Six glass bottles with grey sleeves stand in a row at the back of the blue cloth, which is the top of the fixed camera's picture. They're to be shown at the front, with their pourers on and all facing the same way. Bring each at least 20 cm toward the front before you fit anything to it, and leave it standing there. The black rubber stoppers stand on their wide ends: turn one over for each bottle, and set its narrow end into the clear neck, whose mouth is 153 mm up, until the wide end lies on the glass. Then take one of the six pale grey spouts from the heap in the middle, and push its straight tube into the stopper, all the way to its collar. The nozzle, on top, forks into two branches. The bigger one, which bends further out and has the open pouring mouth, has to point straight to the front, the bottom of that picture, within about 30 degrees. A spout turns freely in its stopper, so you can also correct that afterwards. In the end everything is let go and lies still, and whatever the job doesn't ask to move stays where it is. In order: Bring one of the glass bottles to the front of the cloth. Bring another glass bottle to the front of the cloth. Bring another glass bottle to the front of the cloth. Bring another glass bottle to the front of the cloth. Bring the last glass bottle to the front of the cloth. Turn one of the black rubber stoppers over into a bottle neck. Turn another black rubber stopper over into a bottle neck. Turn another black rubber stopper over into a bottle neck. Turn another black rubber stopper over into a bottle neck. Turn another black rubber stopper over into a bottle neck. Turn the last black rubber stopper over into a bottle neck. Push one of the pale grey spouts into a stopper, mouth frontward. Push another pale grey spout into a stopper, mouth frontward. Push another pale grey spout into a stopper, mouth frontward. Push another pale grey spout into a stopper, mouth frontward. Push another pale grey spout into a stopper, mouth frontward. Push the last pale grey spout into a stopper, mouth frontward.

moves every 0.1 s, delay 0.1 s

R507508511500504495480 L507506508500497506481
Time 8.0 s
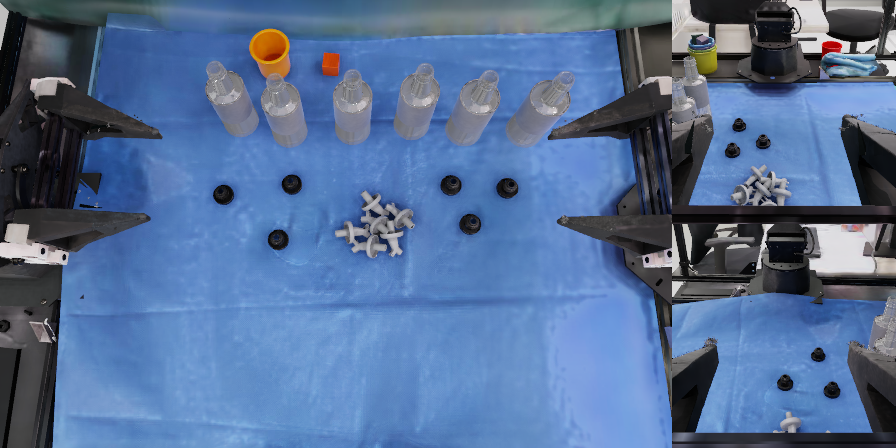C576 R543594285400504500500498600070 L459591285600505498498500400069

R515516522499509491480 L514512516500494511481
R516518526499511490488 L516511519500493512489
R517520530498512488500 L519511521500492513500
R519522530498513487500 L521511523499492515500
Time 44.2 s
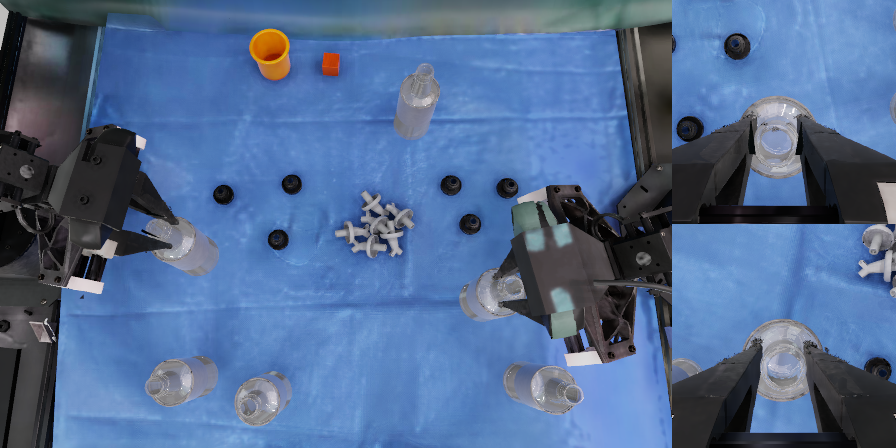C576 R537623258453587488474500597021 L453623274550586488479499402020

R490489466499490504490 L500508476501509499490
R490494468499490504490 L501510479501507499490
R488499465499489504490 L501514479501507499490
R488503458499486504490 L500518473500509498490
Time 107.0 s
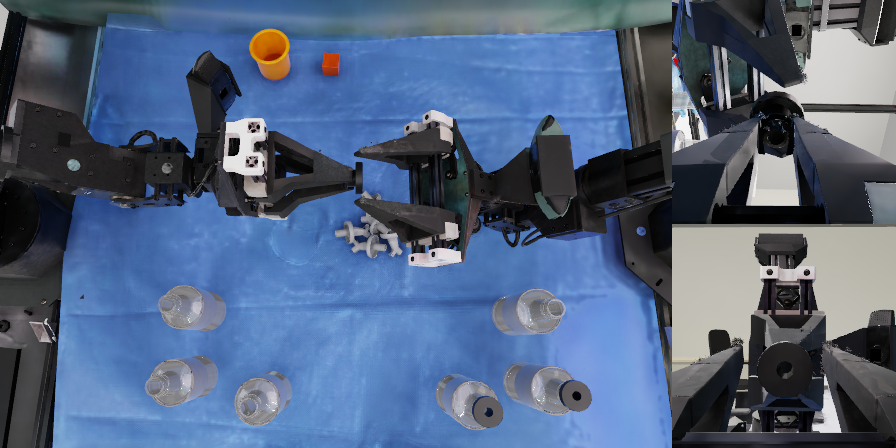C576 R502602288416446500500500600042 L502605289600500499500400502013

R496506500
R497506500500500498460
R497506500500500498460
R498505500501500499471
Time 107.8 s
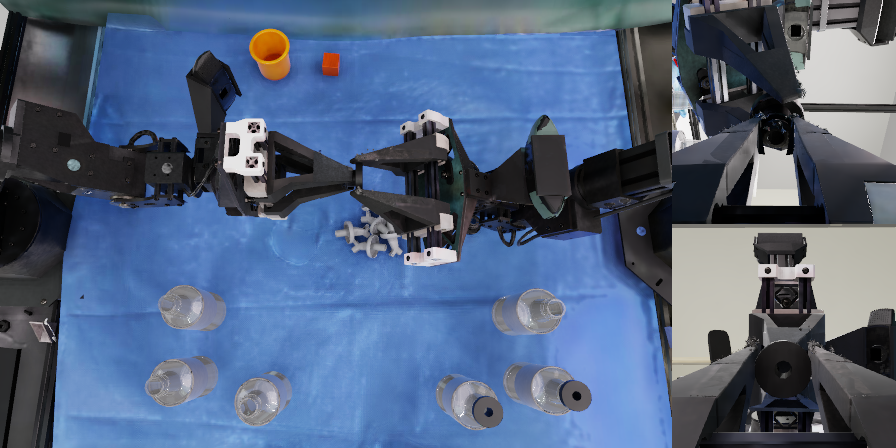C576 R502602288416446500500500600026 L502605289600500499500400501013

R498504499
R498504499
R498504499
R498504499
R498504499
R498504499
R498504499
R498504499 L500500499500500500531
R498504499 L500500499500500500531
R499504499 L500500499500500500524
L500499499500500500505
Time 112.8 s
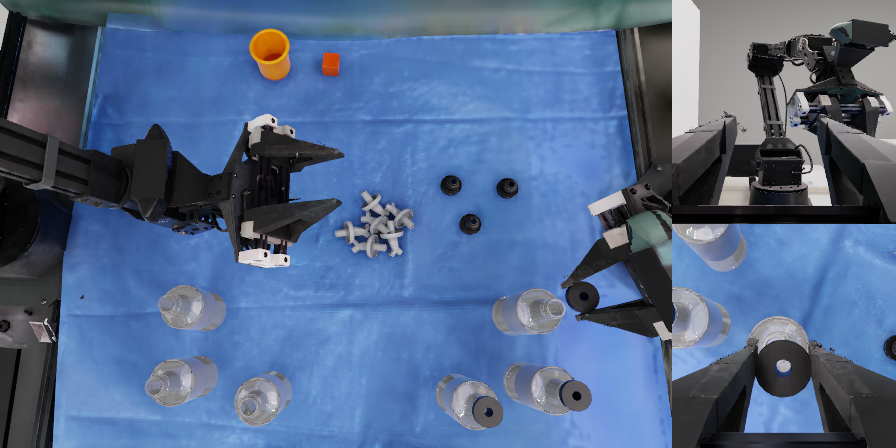C576 R554619260449584479462500592026 L498603288585447500499499400042

R501506498
R501506499
R501506499
R500505498
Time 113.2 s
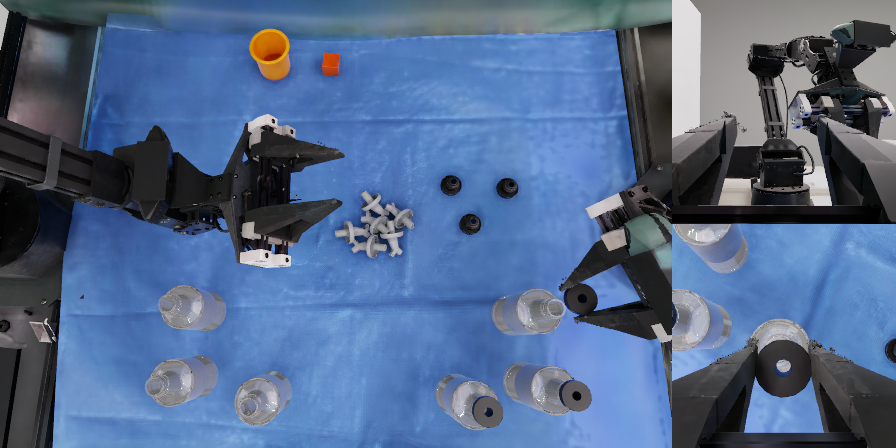C576 R554620260450584479461500592026 L498603288585447500500499400042

R500504498
R501503499
L500502501
hold
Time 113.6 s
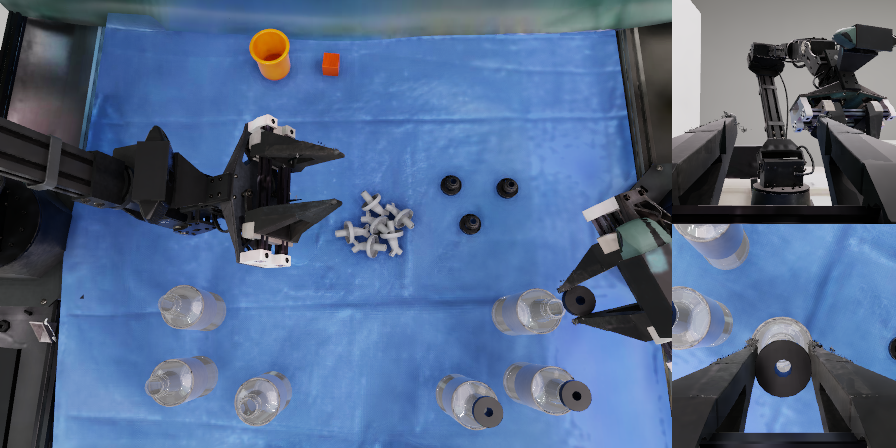C576 R554621260451585479461501592026 L498603288585447500499499400042

hold
hold
R498502499
R497504498
R497507498
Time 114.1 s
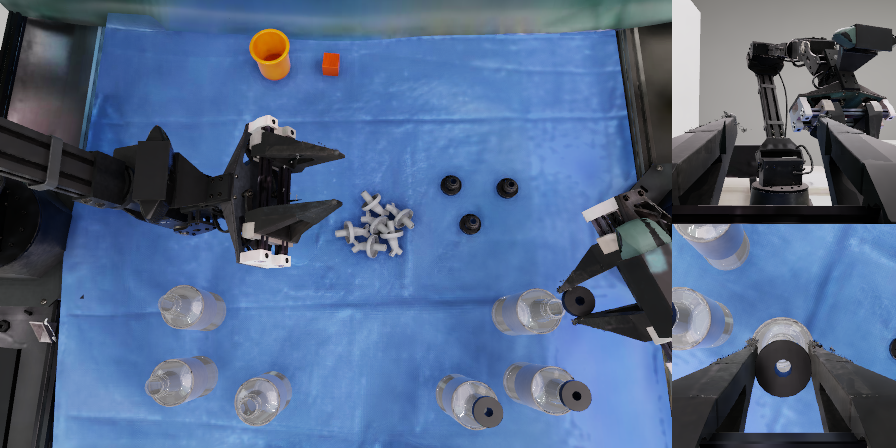C576 R553621259451584478462501592026 L498603288585447500499499400042

R497508498
R497509498
R498507498
R499508499
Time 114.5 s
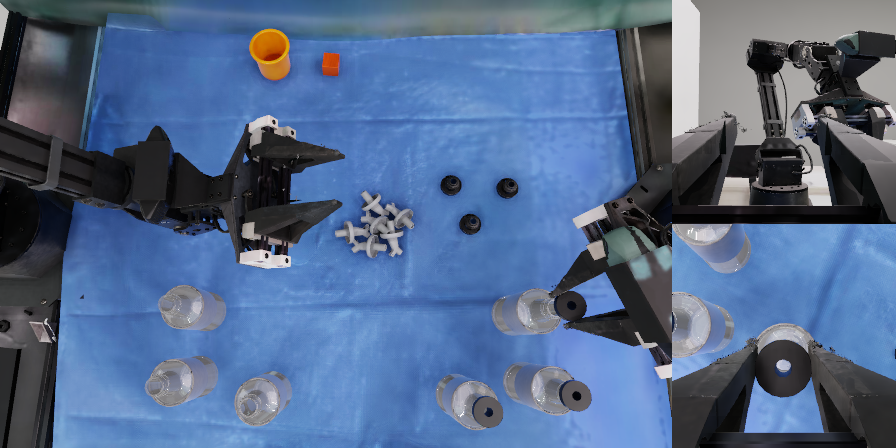C576 R553624258451584478462501592026 L498603288585447500499499400042

R499508500
R500509501
R500509501
R500509501
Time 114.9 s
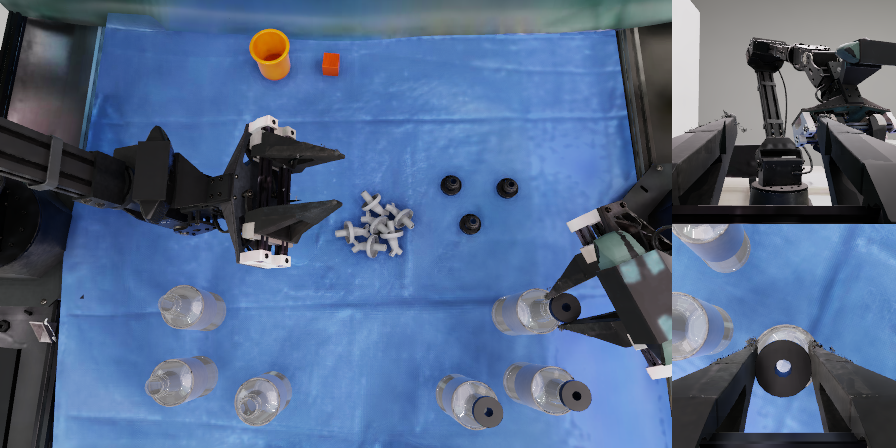C576 R552627258451584478462501592026 L498603288585447500499499400042

R500510501
R501510500
R500510500
R500509500
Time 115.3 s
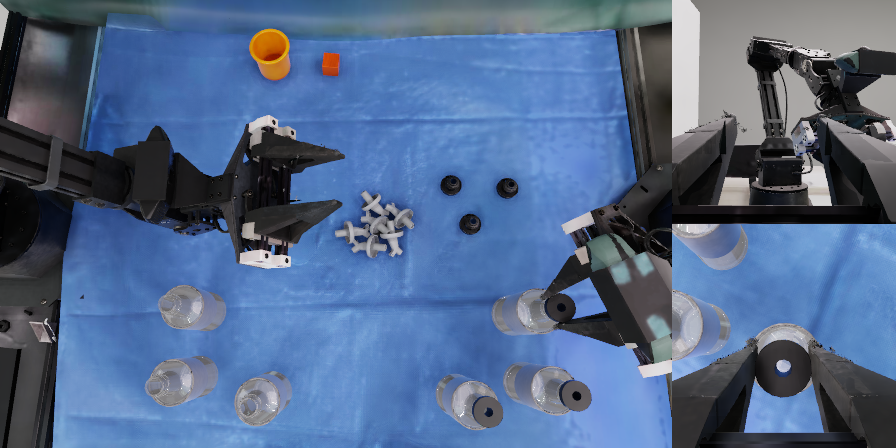C576 R552630258451584479462501592026 L498603288585447500499499400042

R500506501
R501503501
hold
R501503501
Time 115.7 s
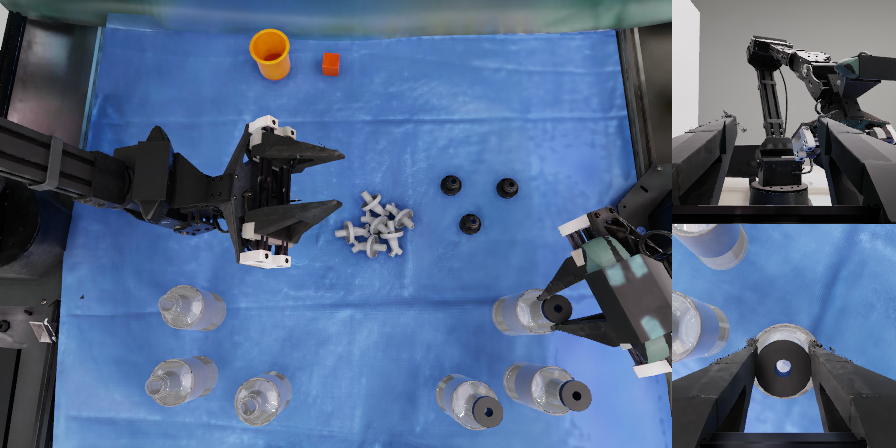C576 R552631258450584478462501592026 L498603288585447500499499400042

hold
R501502501
R501502501
R501502501
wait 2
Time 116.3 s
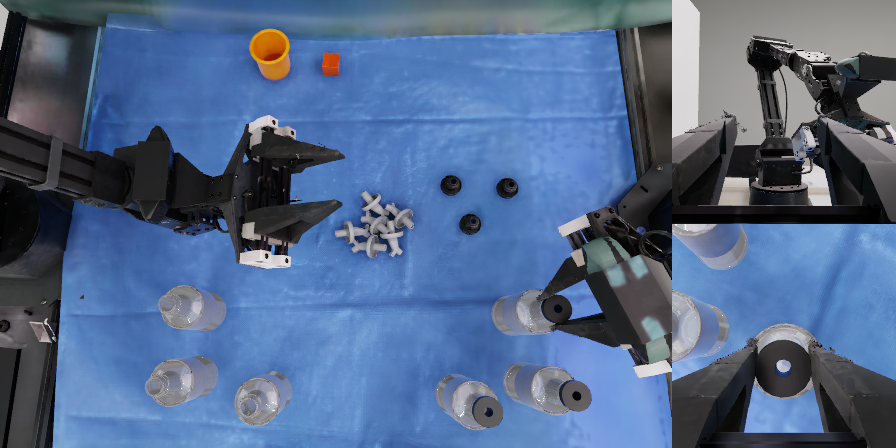C576 R552631258450584478461501592026 L498603288585447500499499400042

hold
R500499500501500500518
R500498500501500500518
R500497500500500500515
R499495499
R500485501499501500500
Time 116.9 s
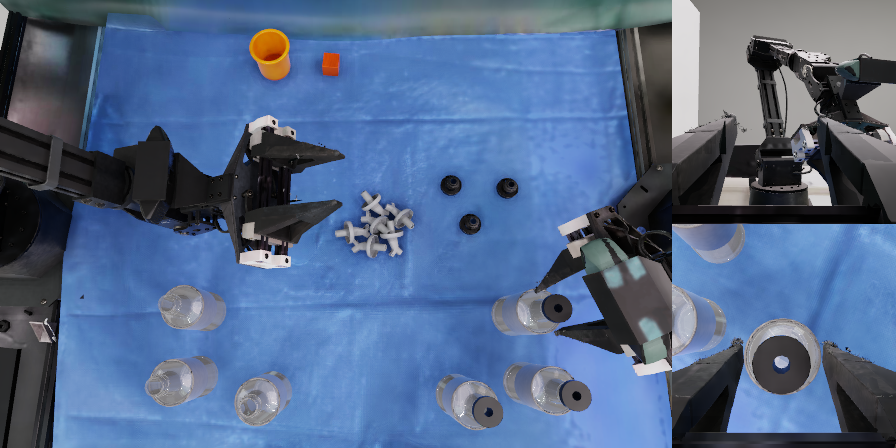C576 R553632259452585479461501592042 L498603288585447500499499400042

R501475503
R498469510499506497500
R497470516499510493500
R495476522499514490500
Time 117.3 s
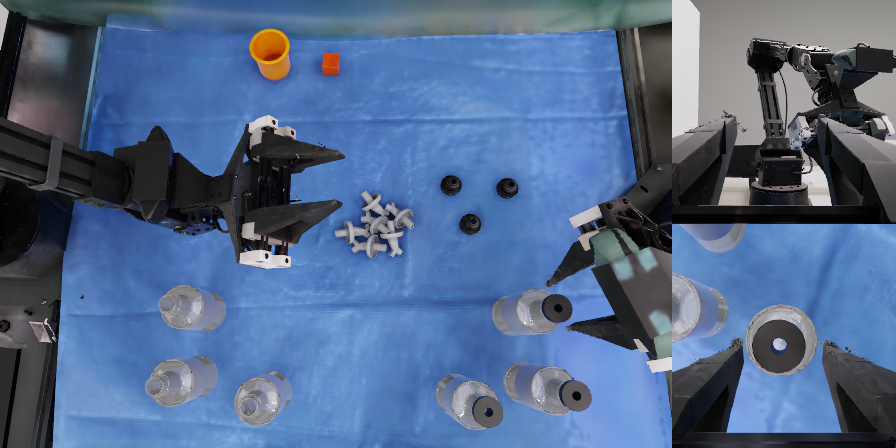C576 R555626262457589482465502594042 L498603288585447500499499400042

R494482524498516488500
R493487523498517487500
R493489522497518488500
R491494520497519491496
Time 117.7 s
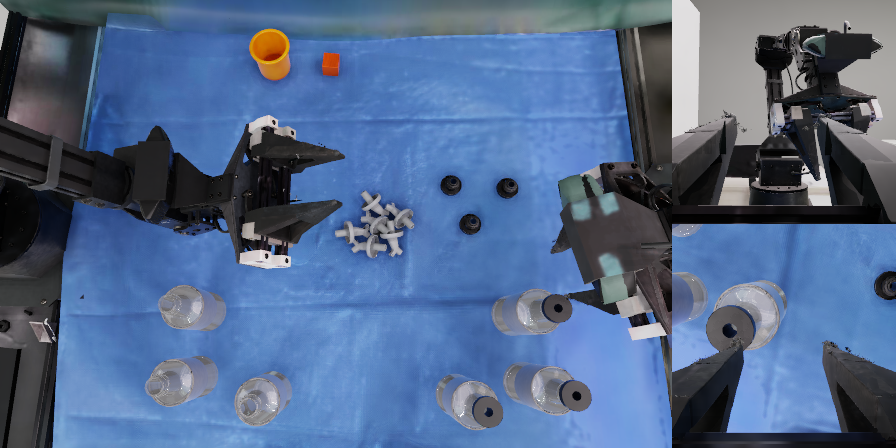C576 R554624270471595488484507599042 L498603288585447500499499400042

R490500518496520493500
R489504517497521495500
R488506516497521496500
R488507517497522497500
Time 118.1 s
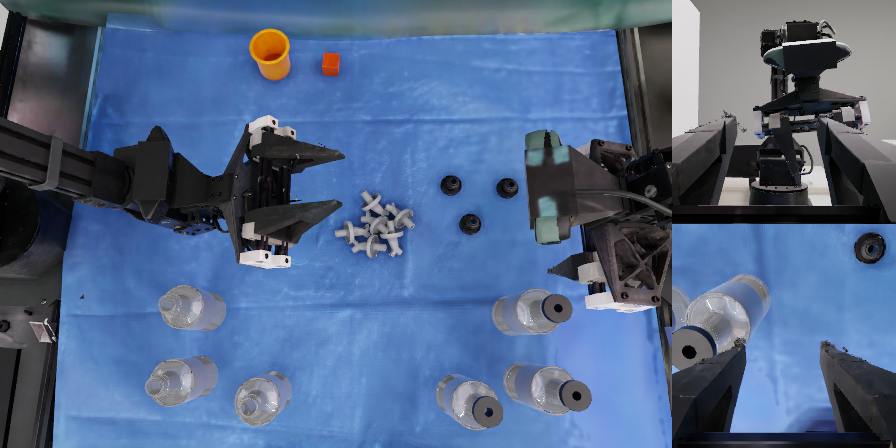C576 R553628276479597491510511599039 L498603288585447500499499400042

R486507517498522497500
R486507517498522497500
R486507517498522498500
R486508518498522498500
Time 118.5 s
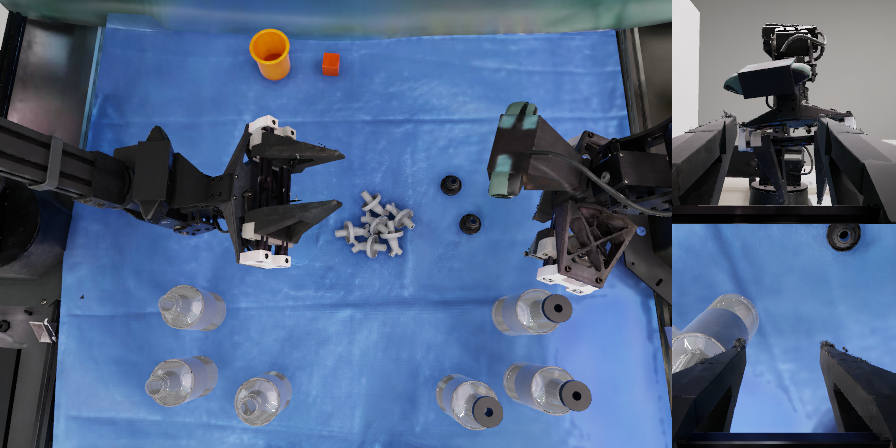C576 R550633281484598493536512592039 L498603288585447500499499400042

R486508519499522498500
R486509518499522498500
R486508518499521498500
R486508519499522498500
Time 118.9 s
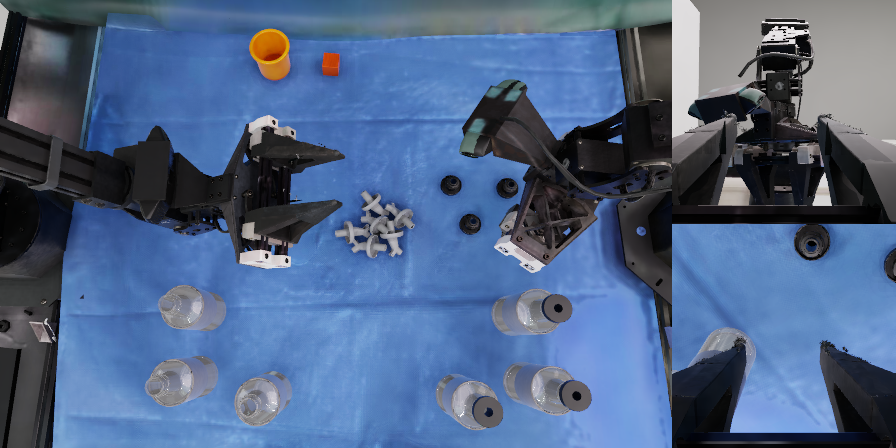C576 R547640288490599495563510577039 L498603288585447500499499400042

R486508520500522498500
R485508519500522499500
R485509519500522499500
R486509520500522499500
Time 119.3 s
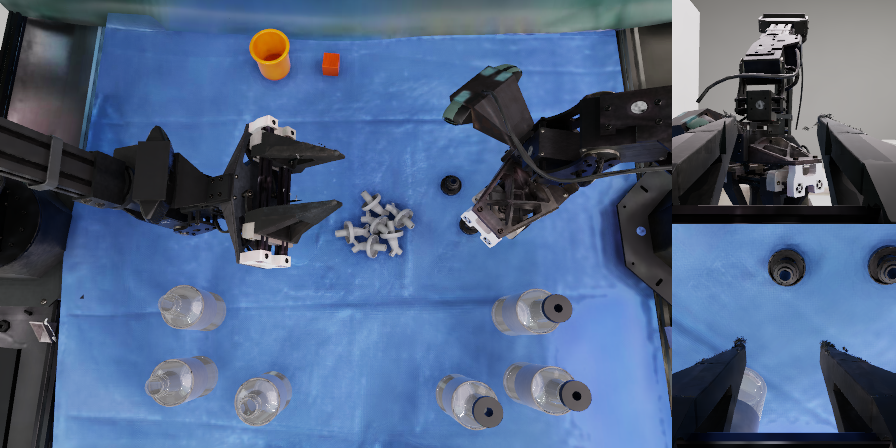C576 R545645293494600496579507560039 L498603288585447500499499400042

R486509521500522499500
R485509521501522499500
R485509521501522499500
R486509521501521500500
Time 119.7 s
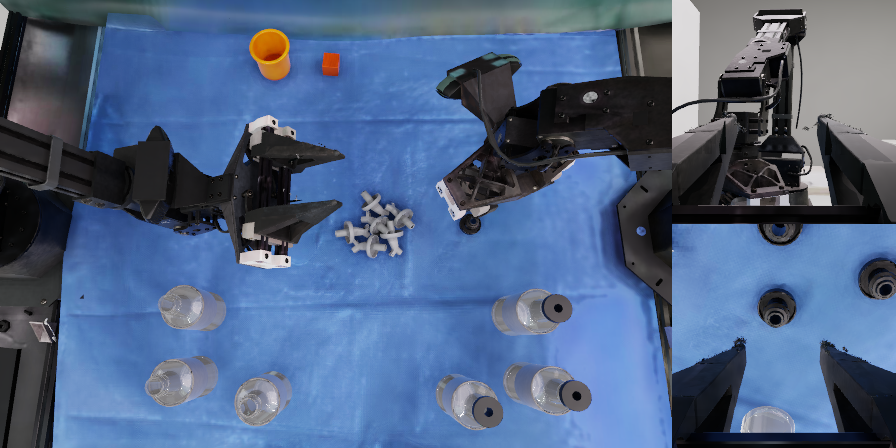C576 R543651299498600497593502537039 L498603288585447500499499400042

R487508520501520501500
R488504516501515501500
R489501513502512501500
R489500512502511502500
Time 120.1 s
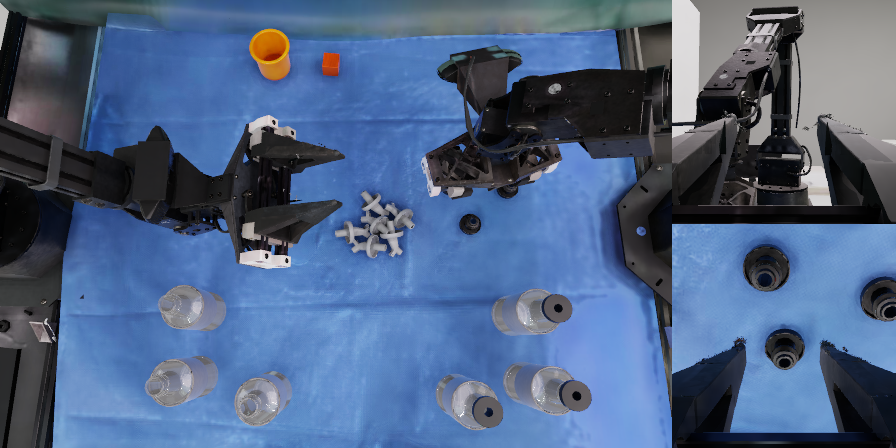C576 R541655303501600498598500519039 L498603288585447500499499400042

R489499512501510502500
R490498511501509502500
R490497510501508502500
R491498509501508502500
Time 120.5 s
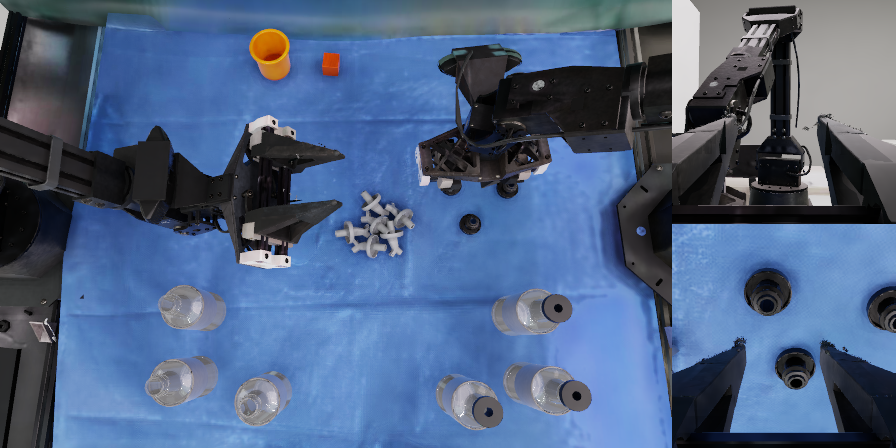C576 R540658305502600498600498509039 L498603288585447500499499400042

R491498510502508502500
R492497509502507502500
R492494507502504503500
R493493506501502503500
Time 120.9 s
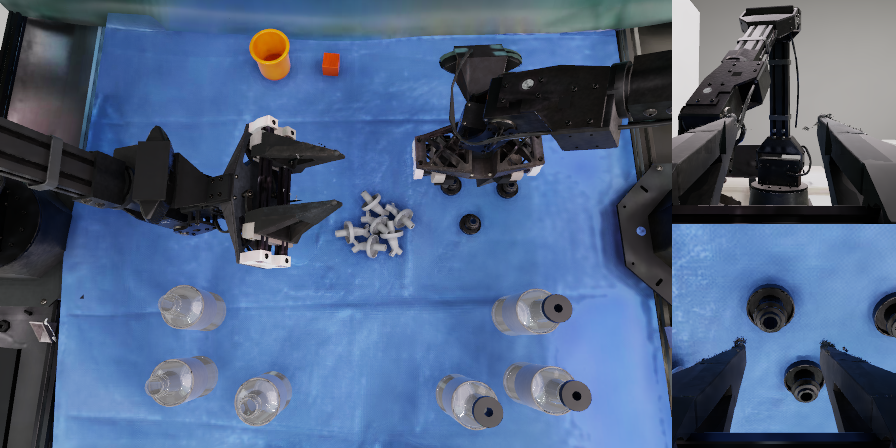C576 R539659307503600498600497502039 L498603288585447500499499400042

R493492506501501503500
R493492505501501503500
R493492504501501503500
R495493503
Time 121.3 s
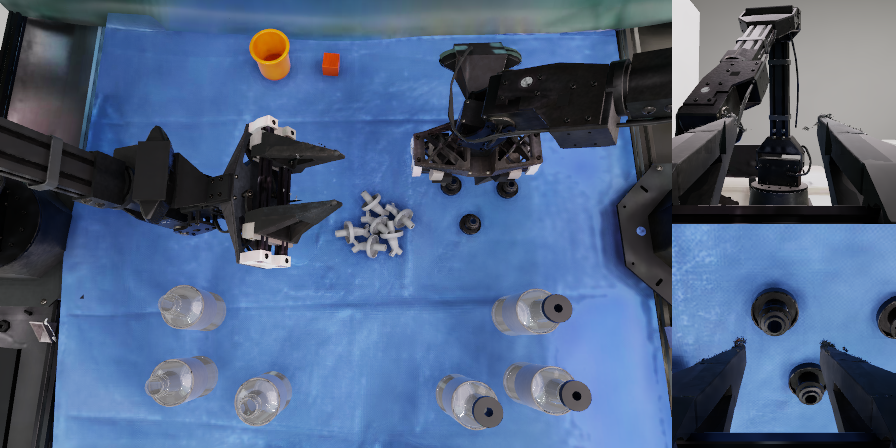C576 R538659307502600498600498501039 L498603288585447500499499400042

R497494503
R498495502
R498496501
R499498500
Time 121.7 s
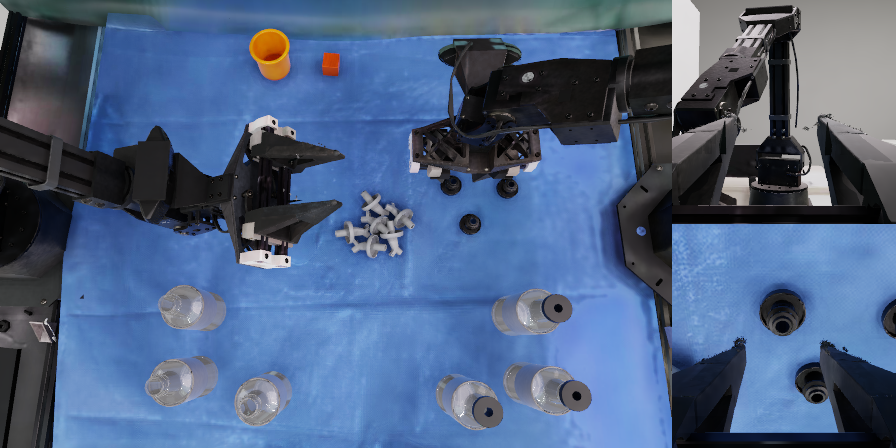C576 R537658308500600499600500501039 L498603288585447500499499400042

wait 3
R500503500
R501506500
R501509499
R502512499
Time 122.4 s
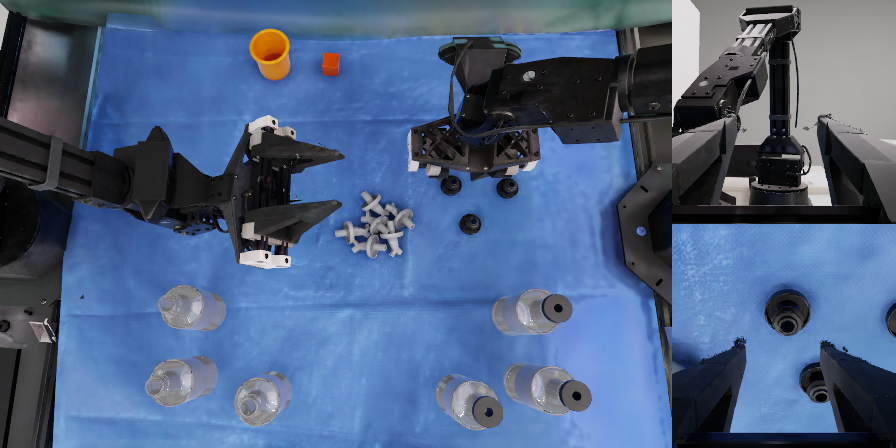C576 R536657308498600499600502501039 L498603288585447500499499400042

R504515498
R506516498500500497500
R507516497499500497500
R507516497499500497500
